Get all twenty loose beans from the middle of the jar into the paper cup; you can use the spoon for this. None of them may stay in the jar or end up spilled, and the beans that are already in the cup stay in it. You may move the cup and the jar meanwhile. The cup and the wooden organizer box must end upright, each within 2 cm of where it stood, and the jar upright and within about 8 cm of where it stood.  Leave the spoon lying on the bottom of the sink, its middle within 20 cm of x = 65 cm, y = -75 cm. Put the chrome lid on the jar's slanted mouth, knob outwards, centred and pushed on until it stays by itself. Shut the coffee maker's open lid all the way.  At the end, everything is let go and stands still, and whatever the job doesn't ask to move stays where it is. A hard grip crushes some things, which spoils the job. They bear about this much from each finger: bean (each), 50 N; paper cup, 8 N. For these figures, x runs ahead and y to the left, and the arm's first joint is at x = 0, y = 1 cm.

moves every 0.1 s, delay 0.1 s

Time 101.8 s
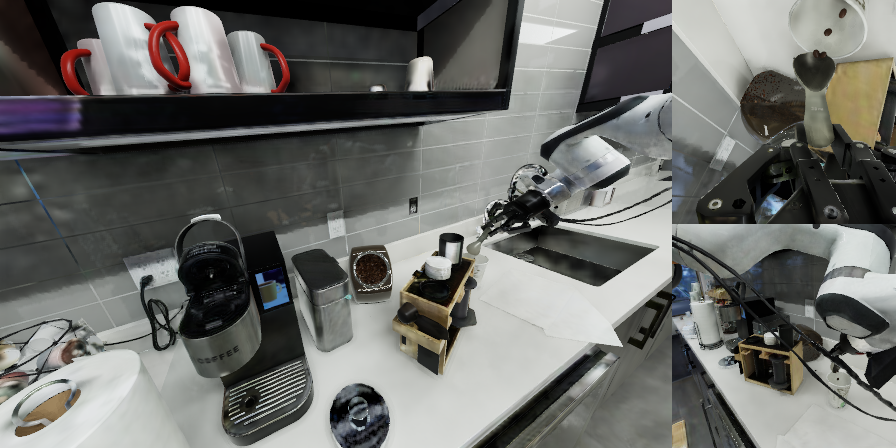C519 R621578420420559509517537409028e633507306

R512515512490500511490
R510515511490500510490
R508514509490500509490
R508512508489500509490
R509513507488500510490
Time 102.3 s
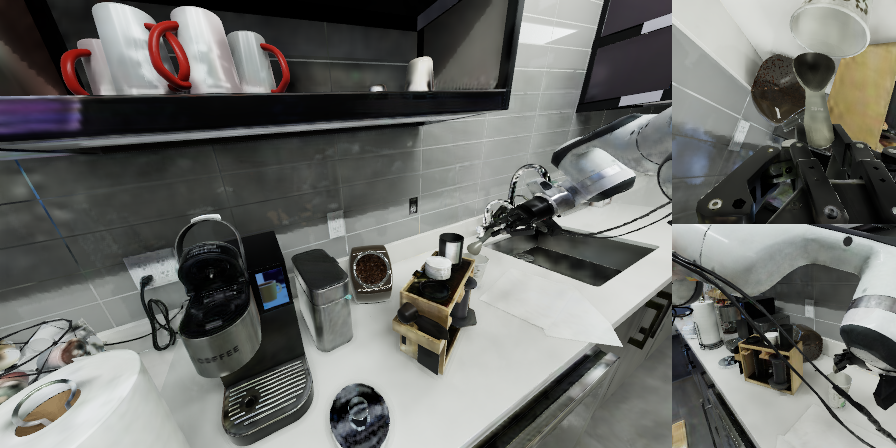C519 R625579422411546507510534406028e637513315

R510514507488500510490
R511515507488500511490
R509515506490500508490
R506514505491499505490
R503512504492499502490
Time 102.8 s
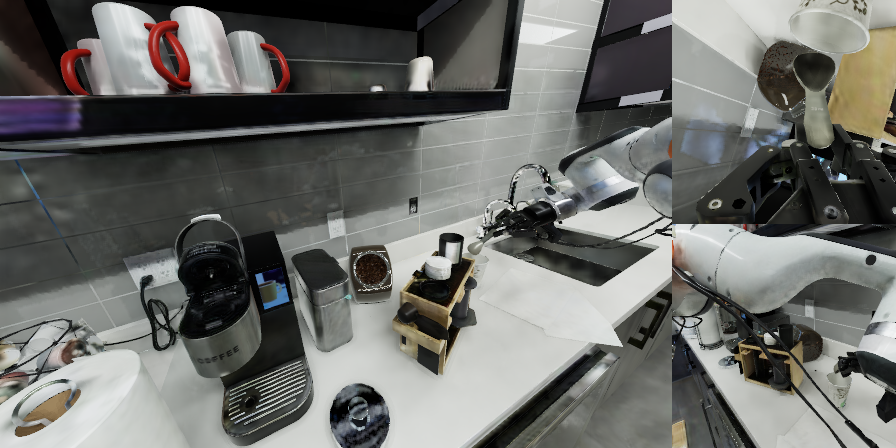C519 R628581424407536506505529404028e641518319

R501509503493499501490
R501508502494499501490
R502509501494499501490
R502509501494499501490
R503509501496499500490
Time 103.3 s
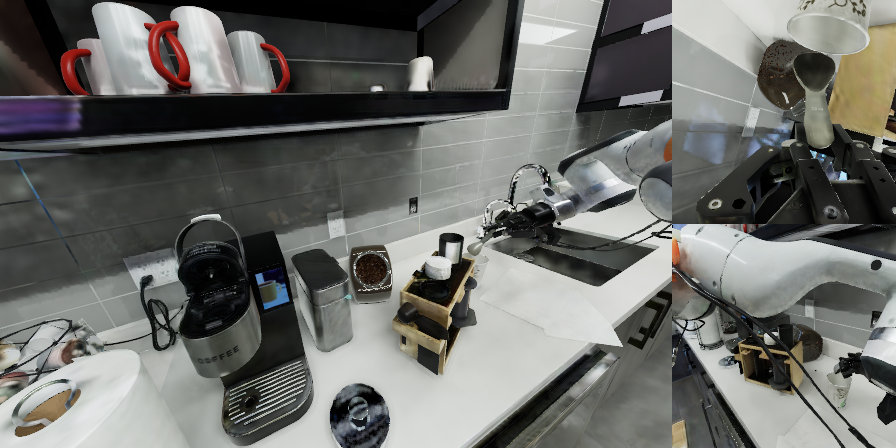C519 R628581424406534505505526403028e642520321

R502506501
R501502500
hold
R499497499
R499498498
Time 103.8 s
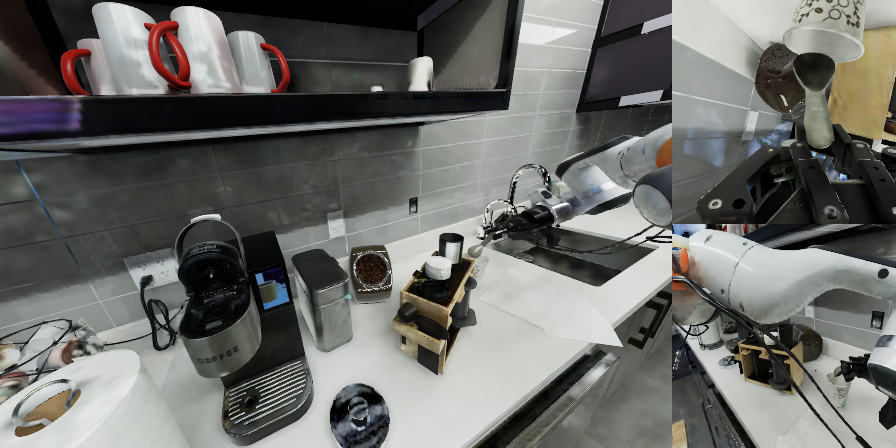C519 R628584425406534503505523403028e643522323

R499499498
R500500497
R500500497
R500500497
R500500497
R500500497
R500500497
R499499498
R499499498
R499499498
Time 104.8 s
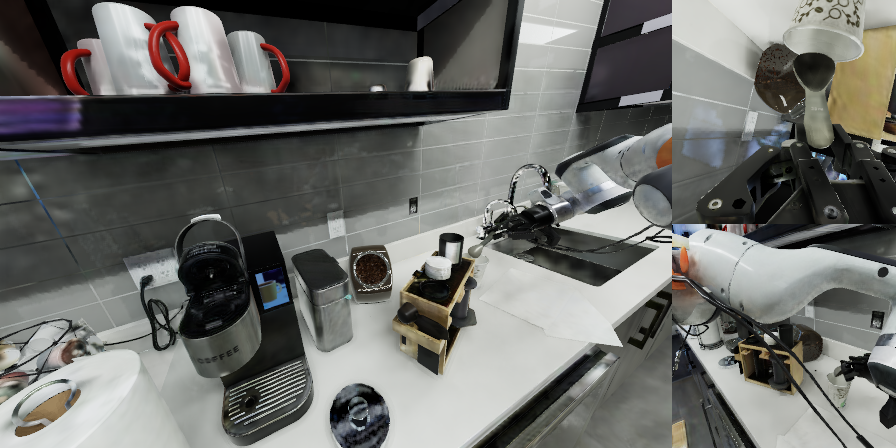C519 R629584425406535502506523403028e643522323

hold
hold
hold
hold
R499501501
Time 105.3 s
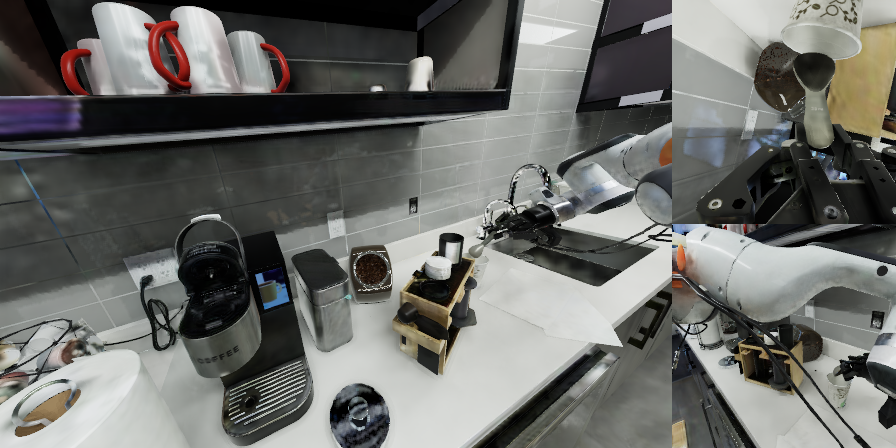C519 R629583424406534503505522403028e643522322

R499501501
hold
R501501502
R501501502
R501501502
R516490505501502492490
R531478508502503485490
R543474510502504479490
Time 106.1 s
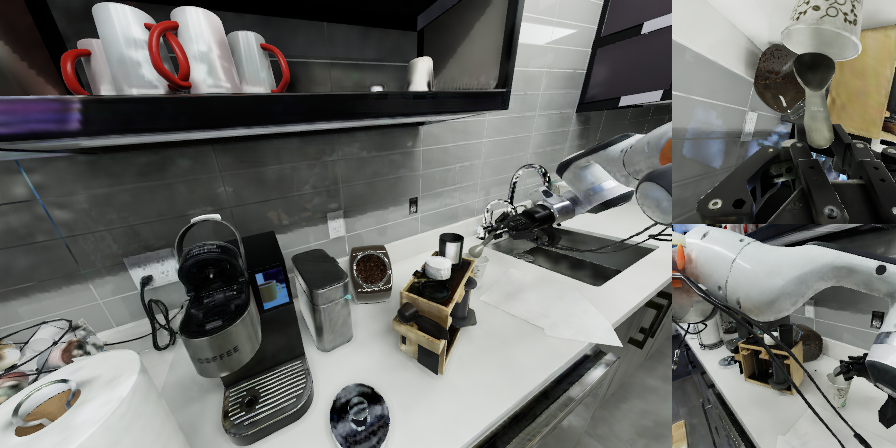C519 R630583425407537503506523403028e643521322

R549473512502505476490
R536481510500505482490
R534493511500505482490
R536504512499505480490
R527508511498504484490
